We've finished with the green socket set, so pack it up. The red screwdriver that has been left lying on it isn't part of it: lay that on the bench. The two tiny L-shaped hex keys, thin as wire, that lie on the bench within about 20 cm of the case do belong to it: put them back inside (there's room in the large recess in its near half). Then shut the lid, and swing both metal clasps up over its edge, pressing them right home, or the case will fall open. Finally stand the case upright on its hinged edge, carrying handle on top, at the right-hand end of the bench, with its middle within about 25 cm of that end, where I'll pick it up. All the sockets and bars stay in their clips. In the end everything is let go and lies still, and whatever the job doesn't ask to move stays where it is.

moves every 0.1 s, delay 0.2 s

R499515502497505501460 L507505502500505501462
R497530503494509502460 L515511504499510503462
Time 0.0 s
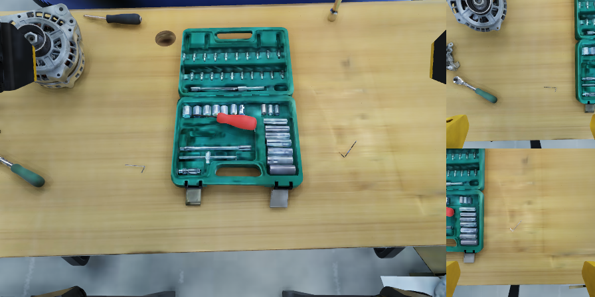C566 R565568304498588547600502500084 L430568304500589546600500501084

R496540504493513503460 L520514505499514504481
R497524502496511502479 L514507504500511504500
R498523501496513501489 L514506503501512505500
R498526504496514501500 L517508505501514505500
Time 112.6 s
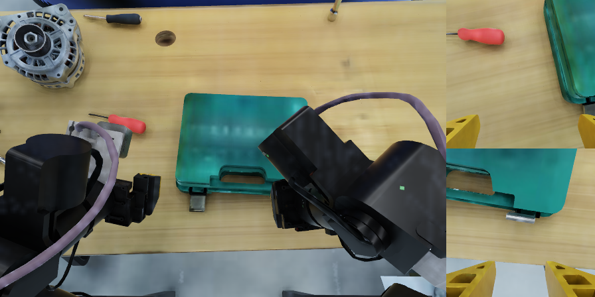C566 R524618279496597525599501514037 L458618290513577563598499482075

R508508489495484499500 L511517488505488500500
R507510488495484499500 L509516490506486500500
R508511487494483499500 L514518489507487501500
R510510487495481499500 L521522485508488501500
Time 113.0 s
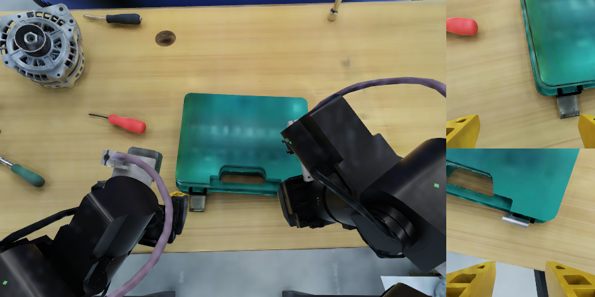C566 R526616280492596526596501527037 L468623284513574566598498483075

R507511486494484499500 L509517490507488500500
R506512485494483499500 L508517492508487499500
R507513485494482499500 L513519491510489498500
R509512486494481500500 L519524487510490499500
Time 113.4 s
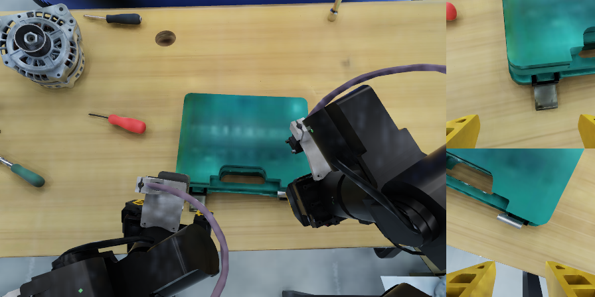C566 R529615281489596526592500539037 L477629278510571570599499487075

R506512485494484500500 L510517492508491499500
R506512485494480500500 L503504500507492497500
R508511486494476501500 L503494505507494495500
R510509487495473501500 L503494505505496497500
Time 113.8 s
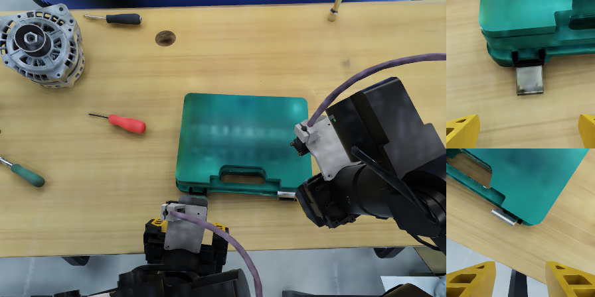C566 R532614281486596525586499552037 L481637274504569573600502492075

R508507488496470502500 L502495503504498499500
R505504489497468503500 L503495503504499499500
R504502491497467504500 L503495503504500500500
R503500494498466505500 L503495503503500500500
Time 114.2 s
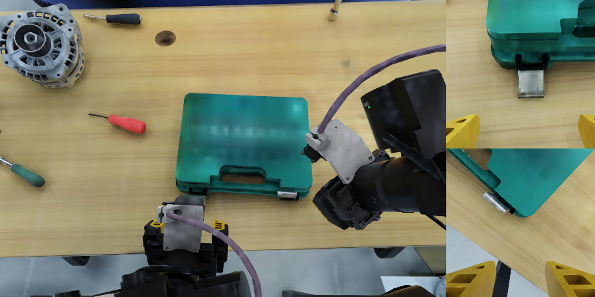C566 R538615281482596520573499569037 L481637274504567574600500495075

R502498497499466505500 L503496502503500500500
R502497497500466506500 L503496502503500500500
R502496497500467506500 L503496502503500500500
R501497497501468506500 L503496502503500500500
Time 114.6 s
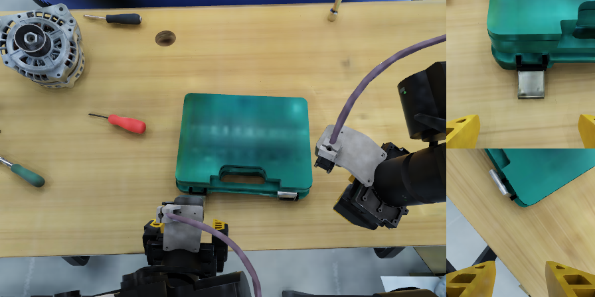C566 R542614281477596512551501586037 L481636275503567574600500496075

R499497498501471506500 L503496502503500500500
R498498497500475507500 L503496503
R498498497500478507500 L503496502
R498499497500480506500 L503496502
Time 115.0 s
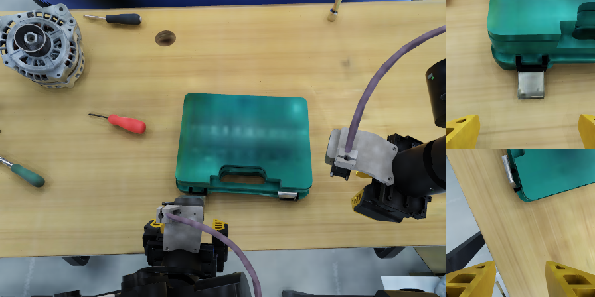C566 R546612282473596507527500596037 L481636275503567575600500496075

R498498497500480506500 L503497502
R497499496499484506500 L503497502
R495500496499489506500 L503497502
R492501496498493506500 L503496502
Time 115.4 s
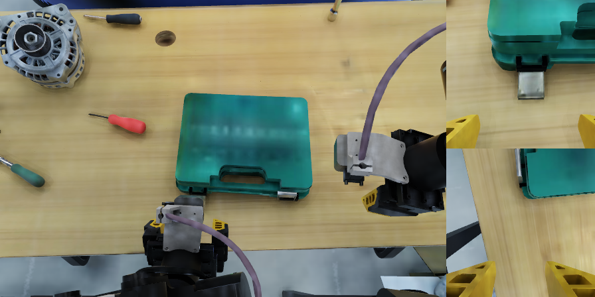C566 R548611282471596504510499599037 L481636275503566575600500496075

R491501495497496506500 L503497502
R491502495497498506500 L503497502
R491502495496499506500 L502498501
R491502495496499505500 L502497501
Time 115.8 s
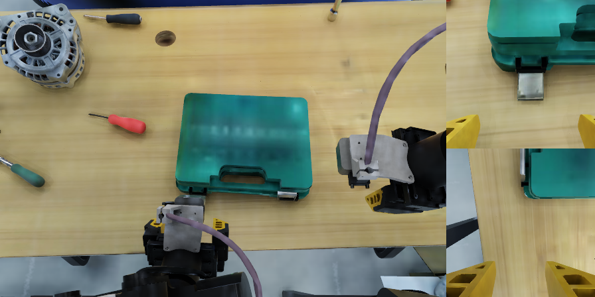C566 R548611282470595503505498600037 L481636275503566575600500496075

R492502495496500505500 L502498501
R492501495497500505500 L502498501
R492501495497500505500 L502498501
R492501495497500505500 L502498501
R492501495497500505500 L502498501
R492501494496500505500 L502498501
R492501495497500505500 L502498501
R492501495497500505500
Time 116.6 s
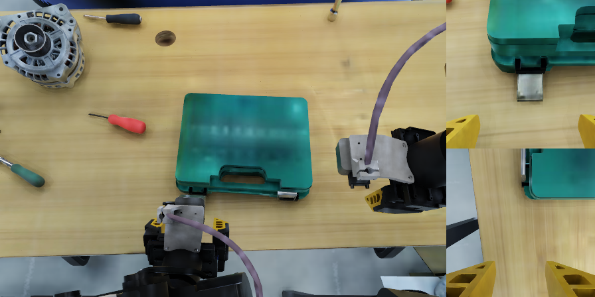C566 R548611282470595503505498600037 L482636275503565576600500496075

R492501495497500505500
R492501495497500505500
R492501495497500505500
R493502495497500505500
R494502496497500504500
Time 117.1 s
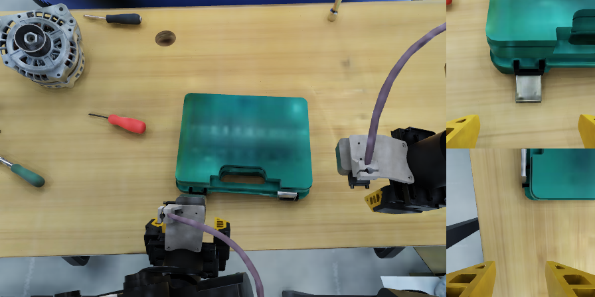C566 R548611282469595502505499600037 L482635275503565576600500496075

R496503497497500502500
R498503497
R498502497
R499502497
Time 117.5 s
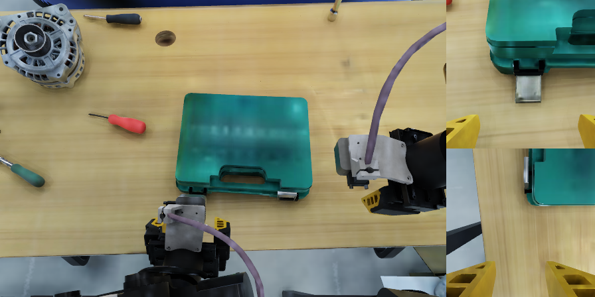C566 R547611282466594502505500600037 L482635275503565576600500496075

R499502498
R499502498
R498502498 L498504511
R498502498 L496508521
R499502498 L489511517499501505500
R499502498 L482522508497503511500
R499502498 L484528504496504510500
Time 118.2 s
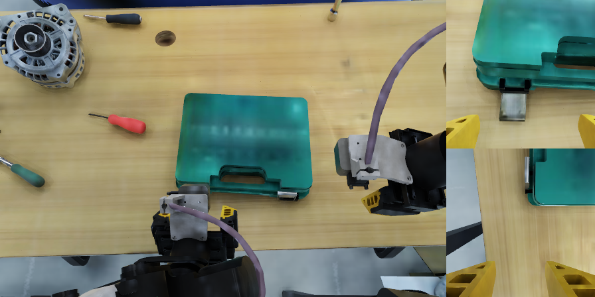C566 R547611282466594501505500600037 L485633281507562578600492498075

R499502498 L485524501496503508500
R499502498 L484525497495502508500
R499502498 L487524495496502506500
R499502498 L487525495496501505500
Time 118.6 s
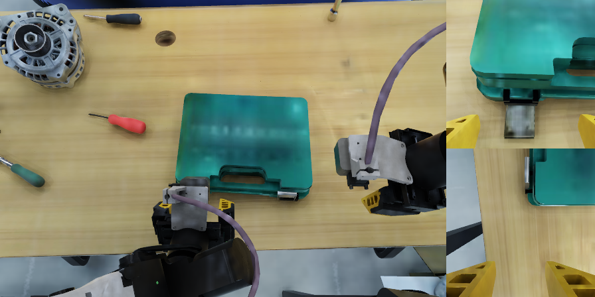C566 R547611282466594501505500600037 L484638284506562578600495496075

R499502498 L485521494496501506500
R499501499 L485519494496501505500
R499501499 L487518495496501504500
R499501499 L486519495496501505500
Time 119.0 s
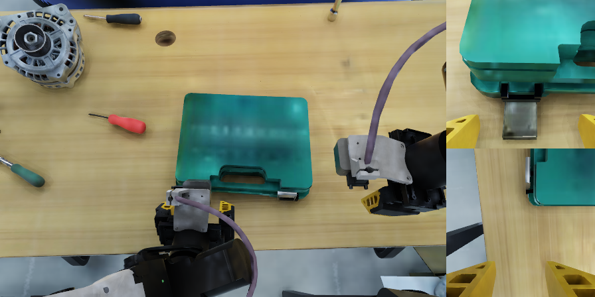C566 R547611281466594501505501600037 L484642284506562578600496496075

L486520495496500505500
L485519495496500505500
R500501498 L485516494496500505500
L485513494496500504500
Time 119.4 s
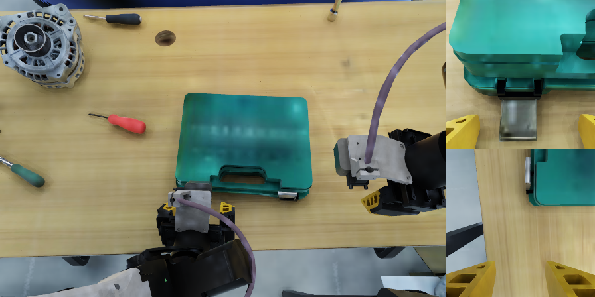C566 R547611281466594501505501600037 L485644284506562578600497495075

L486512495496500504500
L486512495496500504500
L486512495496500504500
L486512494496500504500
L486512494496500503500
L487511494496500503500
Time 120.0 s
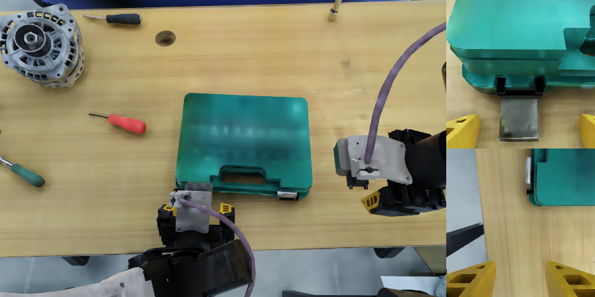C566 R547611281466594500505501600037 L484644284505562578600497495076

L487511494496500504500
L487511494496501504500
L487511494496501503500
L487511494496500503500
L488511494495500503500
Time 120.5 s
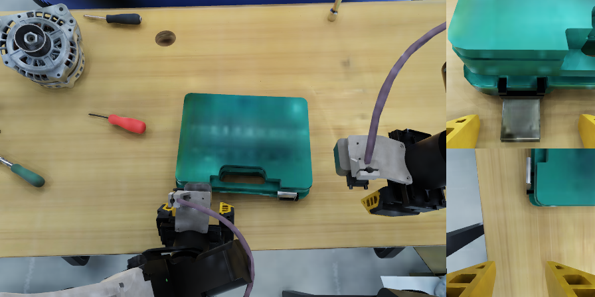C566 R547611281466594500505501600037 L484644284506562579600497495076

L492507497495500503472
L496503499495500503472
L500503498495501501460
L501503498496501500460
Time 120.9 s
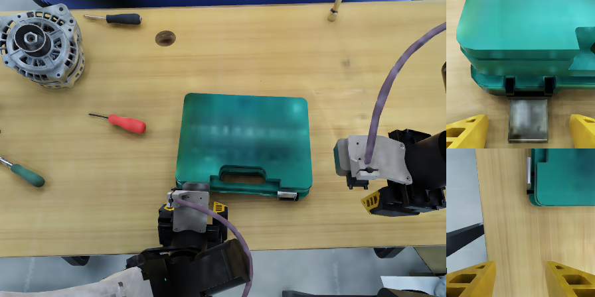C566 R547611281466594500505502600037 L482645284503562578600500496049

L500503498497501500466
L500503498497501500472
L500503498497501500472
L500503498497501500472
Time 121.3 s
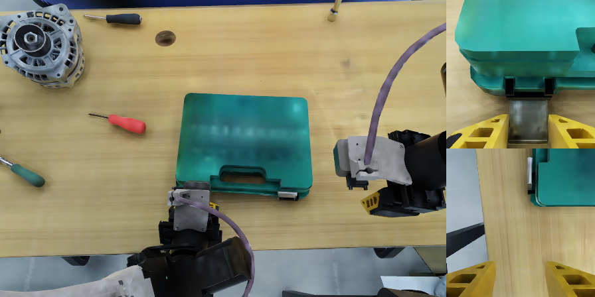C566 R547611281466594500505502600037 L483645284503563578600500496029

L500498497489501500490
L500493497482501501490
L502491497478501500490
L502490499479501499490
L503490500479501499490
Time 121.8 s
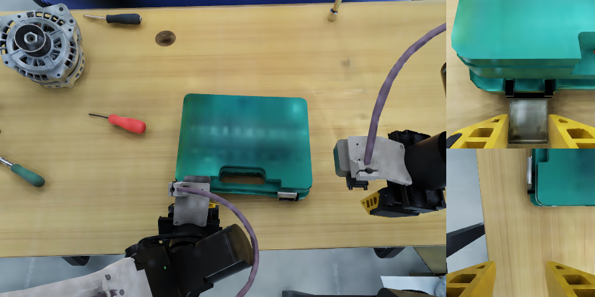C566 R547611281466594500505502600037 L483644283502575566600500497029

L503490501480501499490
L503490502480501499490
L504490503480501499490
L506490505480501499490
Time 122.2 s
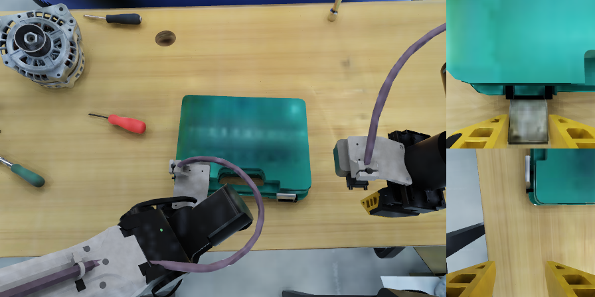C566 R547611281466594500505502600037 L482642282501590543600501497029

L506489506480501499490
L506489506481501499490
L506489507481501499490
L506489508481501499490
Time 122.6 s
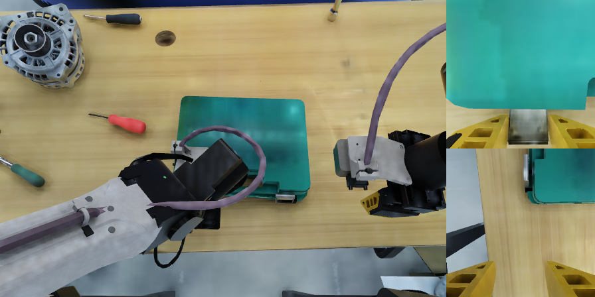C566 R547611281466594500505502600037 L482640282500599517600501497029

L506489509481501499490
L505489510482501499490
L505489511482501499490
L505489511482501499490
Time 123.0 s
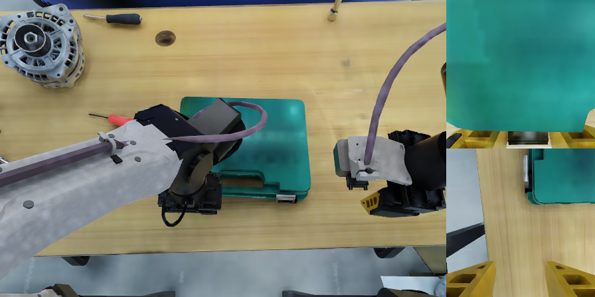C566 R547611281466594500505502600037 L482638282499600490600501497029

L505490512482501499490
L505497508488500499490
L503503502493499499490
L502504496494498499522
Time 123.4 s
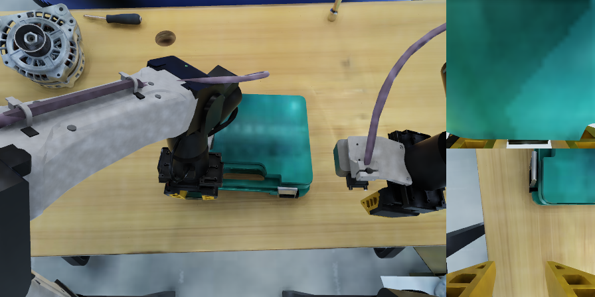C566 R547611281466594500505502600037 L483634287498597474600501494029

L502503495495498499522
L502503495495498499518
L503500498
L502500499
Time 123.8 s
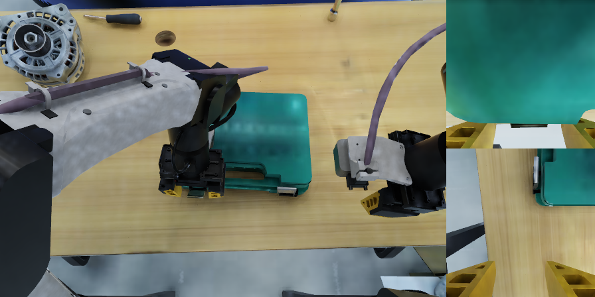C566 R547611281466594500505502600037 L483635286498595470600501495050

hold
L501502495506499499500
L501504491514499499500
L497503484519499500500
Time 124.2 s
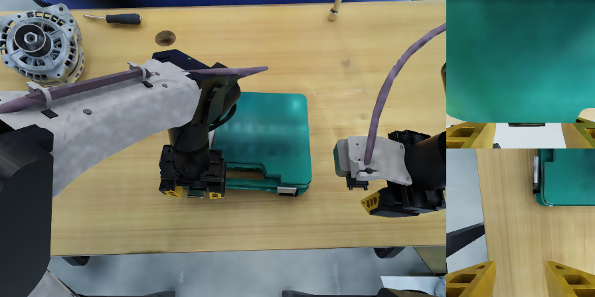C566 R547611281466594500505502600037 L483636286499596471600500495050

L496500481522498501500
L495501483522497502500
L492504483522496503500
L491505484522496503500
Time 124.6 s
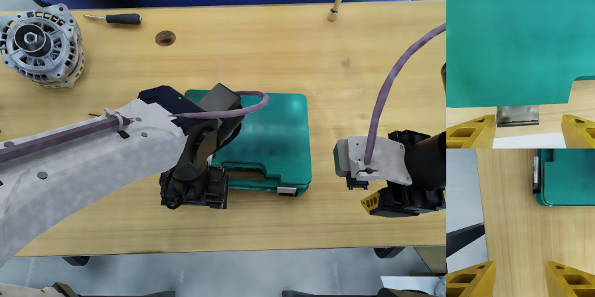C566 R547611281466594500505502600037 L484637281504600493600496493050

L490505485523495503500
L491503492517495503500
L491501497510494503500
L492501502505495503460
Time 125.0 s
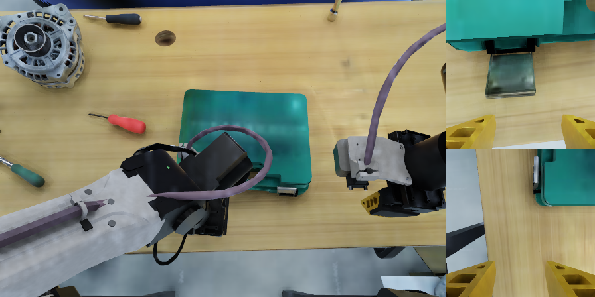C566 R547611281466594500505502600037 L484638276504599515600497492050

L494501500504497502460
L495501499503498501480
L496501499502498501500
L496501498
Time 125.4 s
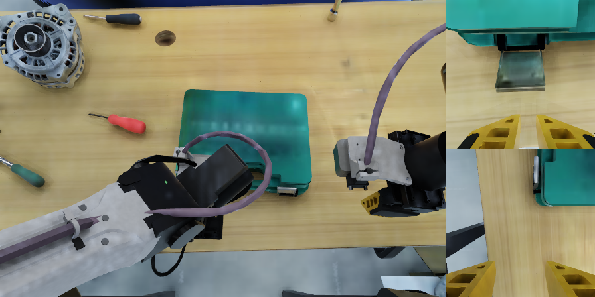C566 R547611281466594500505502600037 L483638277502598518600499495010

L496501499
L497501499
L497499509
L497497516
L499496521
L503494522
L504493520503502500500
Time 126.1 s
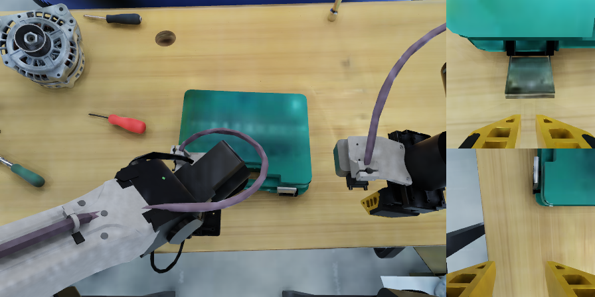C566 R547611281466594500505502600037 L482638279500598517600500497010

L504494516
L503495513
L503495513
L503495514
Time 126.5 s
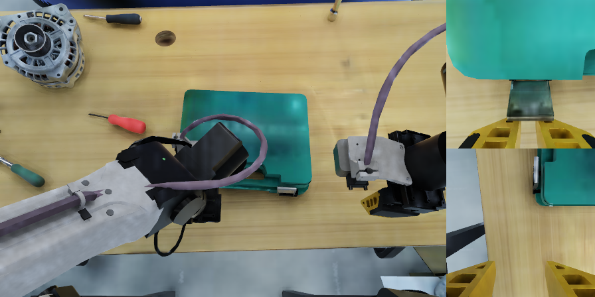C566 R547611281466594500505502600037 L482637283501598518600500496010

L503494514
L503494514
L503495511
L502497507
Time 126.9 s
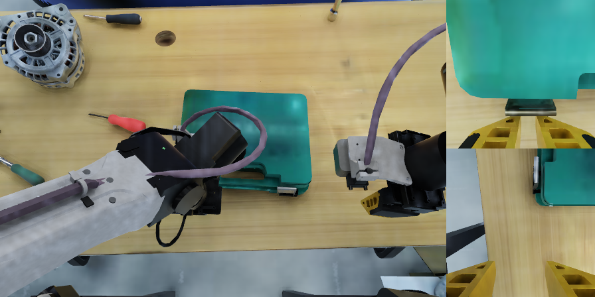C566 R547611281466594500505502600037 L483636287501598519600500496010

L502497504
L502498504
L502497504
L502497504
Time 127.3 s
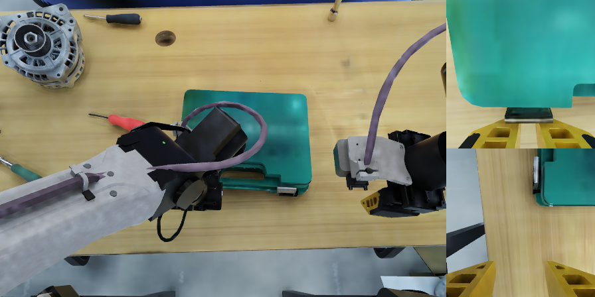C566 R547611281466594500505502600037 L483636287501598519600500496010

L502497504
L502497504
L501497504
L501498503
L501499503
L501499503
L501499503
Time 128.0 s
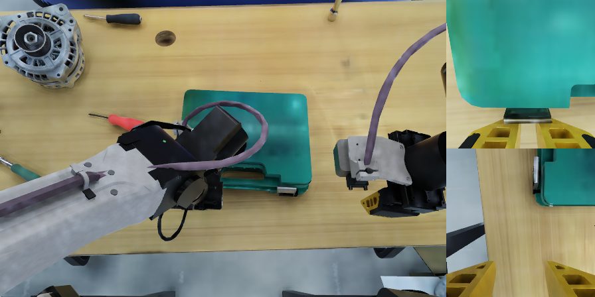C566 R547611281466594500505502600037 L483636288501598519600500496010

L501498503
L501498503
L501498503
L501498503
L501498503
L501498503
L501499503
L501499503
L501499502
L500499502
L500499503
L501499502
L501499502
L500491491
L499483479
L499470476
L501462479502498497500
L502470488502497497500
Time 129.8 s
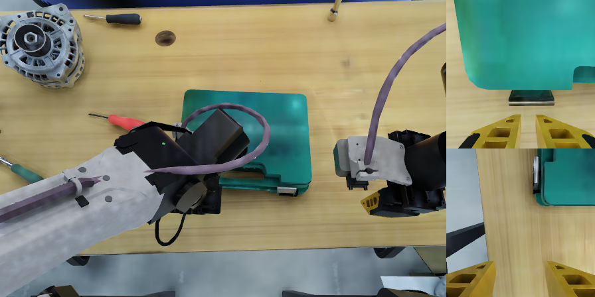C566 R547611281466594500505502600037 L482632283499598518600502494010

L492474497504499497540
L479476502504500498540
L476478503504502499520
R487505504 L471482507506504499500
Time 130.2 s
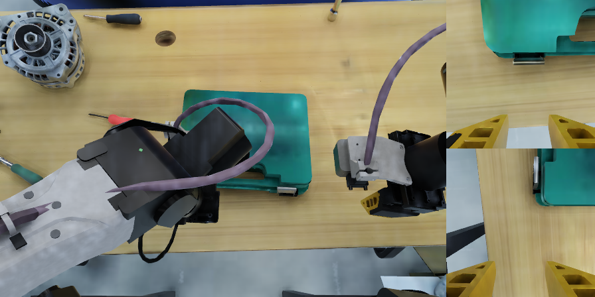C566 R547611281466594500505502600037 L480622281501598520600500496049

R474509506 L466488507506506499500
R464513507 L459491506506507500500
R474509504 L469500498502507502500
R475510504498504501500 L470505495500509503500
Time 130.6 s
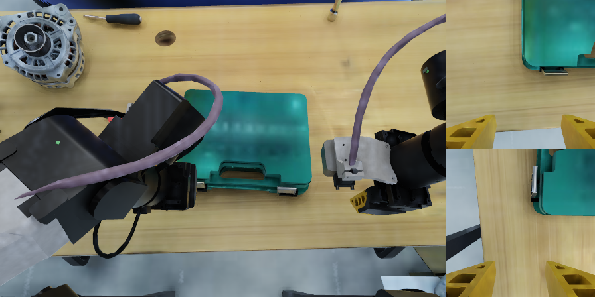C566 R540614283466594500502500600037 L469614287504595530600497497049

R470512507498503500500 L467506495500509502500
R463515507498502500500 L460503497501509501500
R475512503496503500500 L475505494500509500500
R477514503496505499500 L477506494500511500500
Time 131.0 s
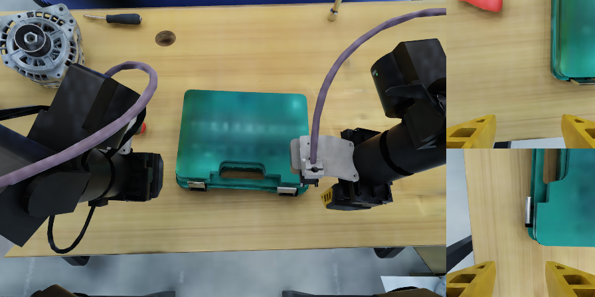C566 R530616285465594502501498600037 L457611290503593536600499496049

R472515506497504499500 L473507495500511499500
R465518507497503498500 L466504499502510499500
R478515503496503497500 L482505497501511498500
R478514505497504497500 L484505498501513498500
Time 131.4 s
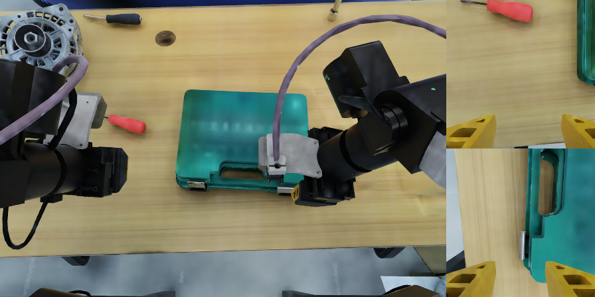C566 R520620287464593501502499600037 L444609291502592540600501494049

R474514509499503497500 L480502501502512497500
R468516510499502497500 L474500503504511497500
R477512509499503497500 L485499504504512497500
R487504509501503498500 L491496506505512497500
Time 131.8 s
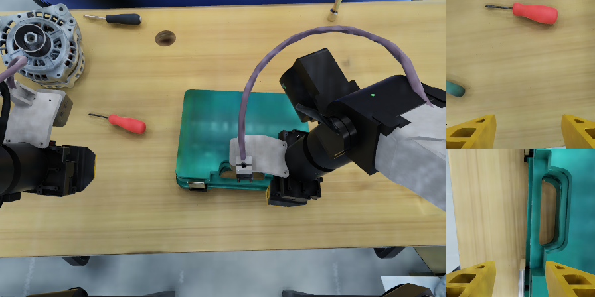C566 R511625287465594498503503600037 L433609292503591540600501491049

R494498511503502498500 L492493508506511496500
R495496511504501499500 L491493508506509496500
R495496511504500499500 L494494507505508497500
R495496510504500499500 L498495506505508497500
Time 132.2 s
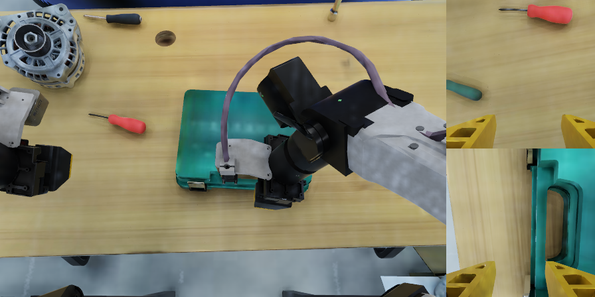C566 R509627287466594497505505600037 L427608293506590543599500486049

R495496510504500499500 L499495506505507497500
R495496510504500499500 L499496505504506497500
R495496510504499499500 L500496506504505497500
R495496510504499499500 L500496505504504497500
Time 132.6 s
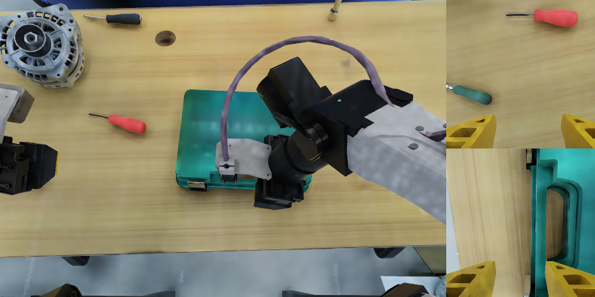C566 R509627287466594497506505600037 L423607294508589544598501482049

R495496510504499499500 L500496505504504497500
R495496510504499499500 L502497504504504497500
R495496511504499499500 L504497504503504497500
R495496511504499499500 L506498503503503497500
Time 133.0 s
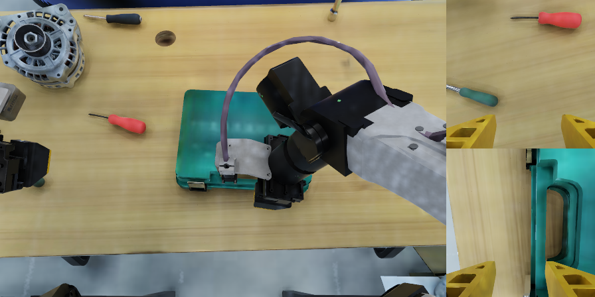C566 R509627287466594497506505600037 L421606295508589546598501481049

R496497509503500499500 L506498503503503497500
R497497508503500500500 L506498502503502496500
R496497508503499500500 L507499502503502496500
R497497507 L507499502502502497500
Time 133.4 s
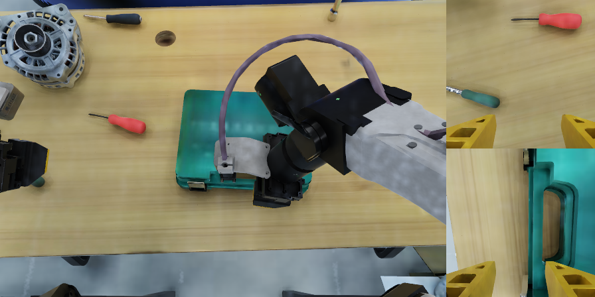C566 R509626287467594498506504600037 L421606295509588546598501480049

R497497507 L507499502502502497500
R497497507 L507499502502502497500
R497497507 L507499502502502497500
R497497507 L507499502502502497500
R497497507 L507499502502502497500
R497498506 L506499502502502497500
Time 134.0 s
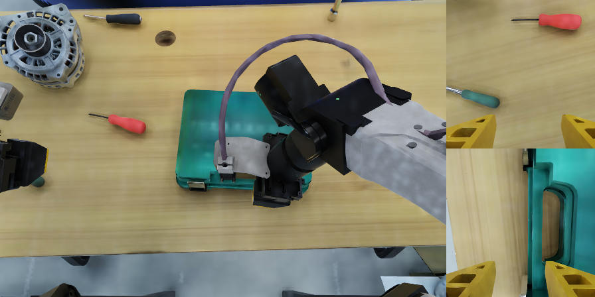C566 R509626288467594498506504600037 L421606295509588546598501480049

R498499504 L504499501
R499500502 L503500501
L502500500
L502501500
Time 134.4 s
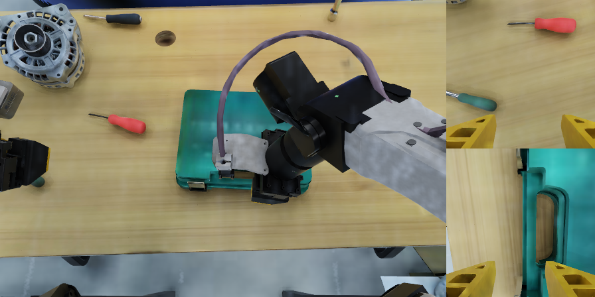C566 R508626289467594500506503600037 L422606295512587547598499479049

L502501500
hold
hold
hold
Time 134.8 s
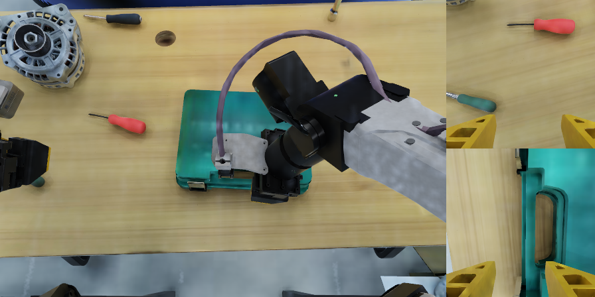C566 R508626289467594500505502600037 L422605296512587548598498478049

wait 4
R498508501
R496516502
R497521498
R501523492497502498500
R505524488495502497500
